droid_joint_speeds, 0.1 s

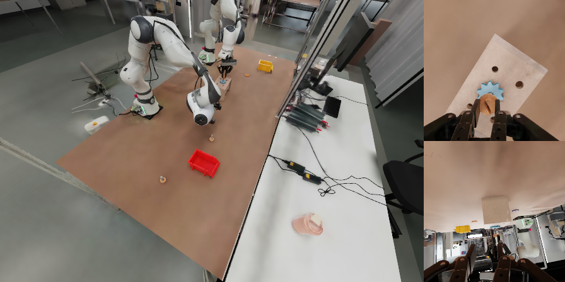R joints 17 27 -30 -114 67 82 40, 508 -375 212, -22 90 -37, -97 -20 10, 35. L joints -30 28 -26 -98 14 122 -10, 411 11 190, -1 0 -100, -76 -64 1, 25. Camera 853 -1147 882, -23 55 -80, 88 46 6

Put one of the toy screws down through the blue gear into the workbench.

[0.00, 0.00, 0.00, 0.00, 0.00, 0.00, 0.00, 0.60, 0.00, 0.01, 0.01, -0.01, 0.01, 0.02, 0.00, 1.00]
